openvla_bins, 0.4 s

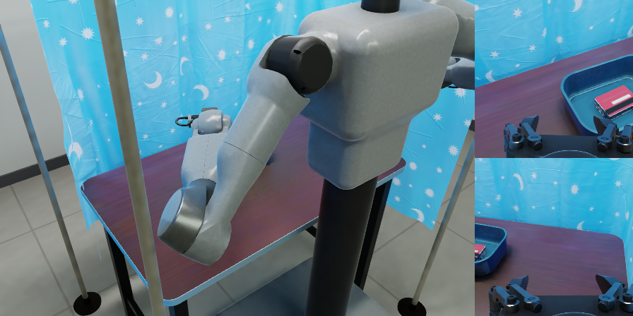R 380 -203 1424, -63 18 75, 63 -44 64, 89. L -94 -28 1313, -14 12 98, 98 -10 15, 77. Camera 865, 0 -82 -57

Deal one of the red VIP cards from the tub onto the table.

128 128 128 128 128 128 255 158 109 182 84 187 183 217
